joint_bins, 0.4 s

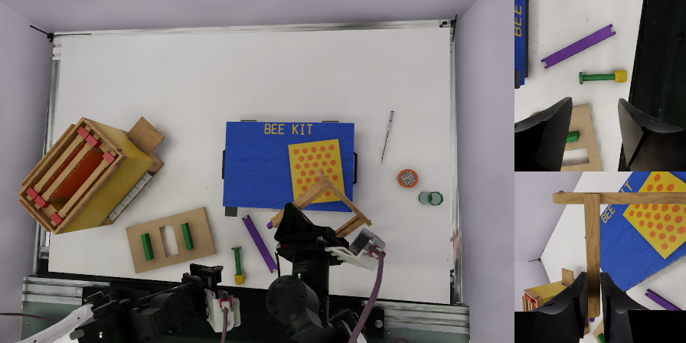R joints 35 59 70 -46 31 77, 285 -184 292, 86 -4 -51, -44 -54 -72, 13. L joints -68 78 67 -38 8 15, 122 -23 179, 12 -63 -76, -99 -11 -6, 49. Camera 327 -194 896, 5 13 -99, 4 -99 -13

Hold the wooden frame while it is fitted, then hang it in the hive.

127 125 128 129 111 72 0 155 111 114 150 148 89 125
